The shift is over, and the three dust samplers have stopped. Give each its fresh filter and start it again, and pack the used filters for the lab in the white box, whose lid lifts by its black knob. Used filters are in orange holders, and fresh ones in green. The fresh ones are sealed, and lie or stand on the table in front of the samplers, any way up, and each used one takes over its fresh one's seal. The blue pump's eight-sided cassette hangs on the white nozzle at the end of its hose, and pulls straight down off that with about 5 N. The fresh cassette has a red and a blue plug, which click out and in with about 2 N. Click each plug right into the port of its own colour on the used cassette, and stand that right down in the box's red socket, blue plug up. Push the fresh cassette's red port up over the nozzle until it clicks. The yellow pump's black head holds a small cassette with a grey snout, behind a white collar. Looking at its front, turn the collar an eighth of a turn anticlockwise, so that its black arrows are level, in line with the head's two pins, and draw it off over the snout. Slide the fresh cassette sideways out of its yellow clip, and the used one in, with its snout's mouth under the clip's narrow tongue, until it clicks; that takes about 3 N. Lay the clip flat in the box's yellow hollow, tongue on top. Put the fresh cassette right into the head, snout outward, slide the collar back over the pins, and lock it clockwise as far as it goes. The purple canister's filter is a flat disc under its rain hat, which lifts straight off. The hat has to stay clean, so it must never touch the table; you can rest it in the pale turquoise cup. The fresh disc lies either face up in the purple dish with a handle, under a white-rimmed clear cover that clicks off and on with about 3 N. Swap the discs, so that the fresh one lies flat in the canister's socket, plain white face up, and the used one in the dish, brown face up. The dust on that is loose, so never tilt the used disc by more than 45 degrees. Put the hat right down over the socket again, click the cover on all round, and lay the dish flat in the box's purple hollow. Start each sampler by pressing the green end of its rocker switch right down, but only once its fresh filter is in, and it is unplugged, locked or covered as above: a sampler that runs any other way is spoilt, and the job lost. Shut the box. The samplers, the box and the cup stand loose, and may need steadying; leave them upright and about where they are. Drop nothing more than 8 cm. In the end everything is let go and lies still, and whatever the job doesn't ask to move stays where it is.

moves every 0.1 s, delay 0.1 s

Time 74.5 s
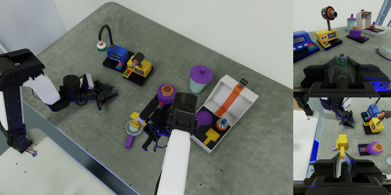C561 R498670315453581535560500580012 L466705372590532531532501405034

hold
hold
hold
L488492495
L477483491
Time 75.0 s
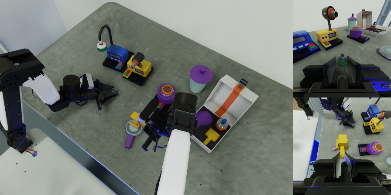C561 R498670315453581535560500580012 L465704371589532531533501405035

L483476494509509505500
L494475498518518510500
L504475499526527516500
L508476500530532520500
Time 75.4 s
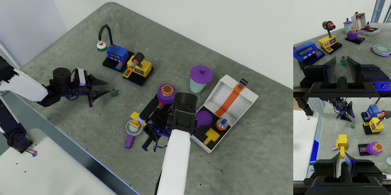C561 R498670315453581535560500580012 L460693371591534525520517404035

L509478500532534522500
L509481500533534522500
L510482501533534522500
L512482502533534522500
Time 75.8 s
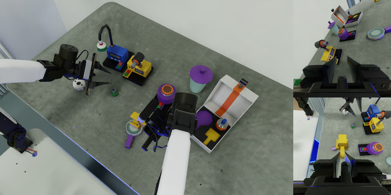C561 R498670315453581535560500580012 L465682374586550506473556422035

L513487504532534522500
L514489506532534522500
L516491509533533522500
L517491510533533521500
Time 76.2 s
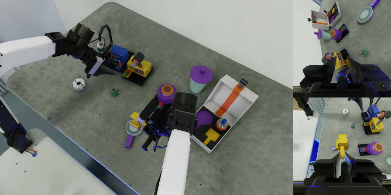C561 R498670315453581535560500580012 L473675378571570498432568470035

L518493513532533521500
L518494514531533522500
L515497512527528519500
L511499509522523516500
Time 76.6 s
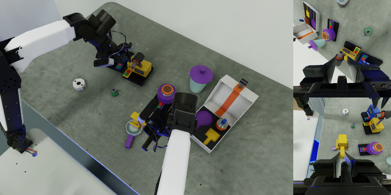C561 R498670315453581535560500580012 L482670384553585506417549528035

L505501505512513510500
L499503501504506505500
L497503499500502502500
L499502500
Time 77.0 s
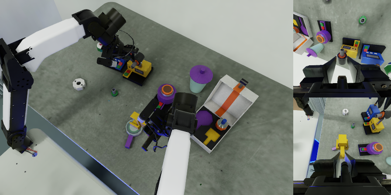C561 R498670315453581535560500580012 L485670385545588512419535548035

L499502500
L499502500
L499502500
hold
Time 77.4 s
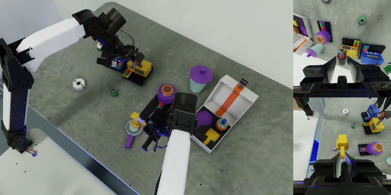C561 R498670315453581535560500580012 L484670386544589512419534548035

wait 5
R503497504511504499490 L504507501505499497500
R506493508523508499490 L507514502509498494500
R511486516537513499490 L510512506509497494500
R514482522546516499490 L512506507507498495500
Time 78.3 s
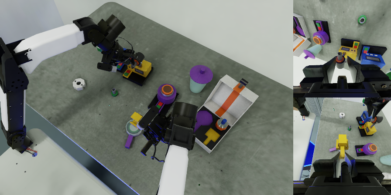C561 R499670315456574552564485575012 L485675385547587516420534549035

R514481522543515499490 L509505506504499497500
R513478520537513499490 L507507505
R510482514522508499490 L505506503
R507487508510505499490 L502504501
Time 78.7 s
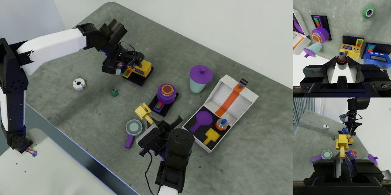C561 R502667320467541585573454550012 L488677387550584520421535550035

R505493504503503500490 L501501501501499500472
R504498502 L500501501501499500472
R504499502 L500501501500499500485
R504499502 L500501501500499500491
